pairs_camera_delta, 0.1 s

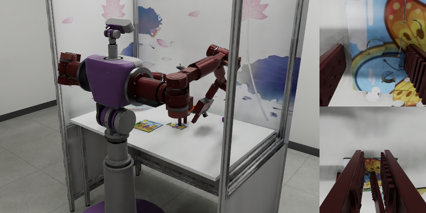R 213 88 2062, -44 80 40, -48 17 -86, 12. L 145 103 2133, 0 94 34, -64 26 -72, 49. Camera 845, 0 -94 -34

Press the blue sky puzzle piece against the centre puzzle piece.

R: position x=+4 y=-1 z=+1 rotation rx=+0.1 ry=+0.0 rz=+0.0 grip=-1 | L: position x=-2 y=-3 z=-1 grip=+6
